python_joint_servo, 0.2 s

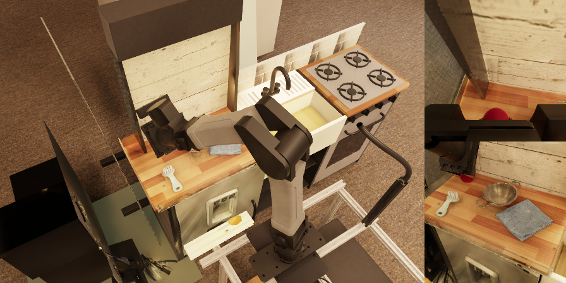R joints 21 104 61 0 8 9, 426 149 55, 73 14 -67, 17 -99 -2, 37. Camera -165 321 860, 53 -31 -79, -50 -86 0
arm.servo_j([0.373, 1.808, 1.061, 0.001, 0.137, 0.149])
arm.gripper.move(0.037)

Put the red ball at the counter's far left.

arm.servo_j([0.380, 1.877, 1.015, 0.153, 0.159, 0.135])
arm.gripper.move(0.031)
